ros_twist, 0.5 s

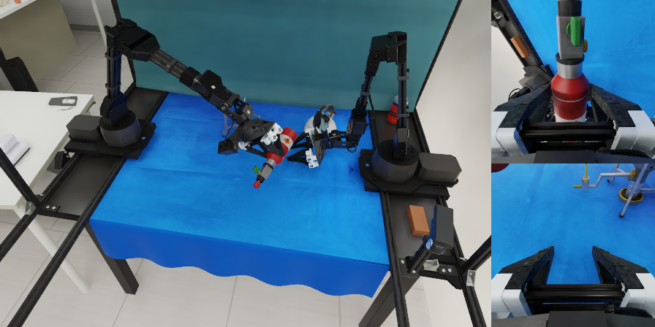R 16 -136 40, -5 93 -36, 100 5 0, 55. L -123 -89 147, -11 -65 -75, 39 67 -63, 49. Camera -819 -128 792, 70 13 -70, 17 -99 -1

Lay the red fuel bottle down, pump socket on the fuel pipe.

right_twist: {linear: {x: 0.001, y: 0.000, z: -0.001}, angular: {x: 0.00, y: 0.00, z: -0.01}}
right_gripper: {position: 0.056}
left_twist: {linear: {x: 0.032, y: 0.035, z: -0.013}, angular: {x: 0.26, y: -0.47, z: -0.44}}
left_gripper: {position: 0.006}
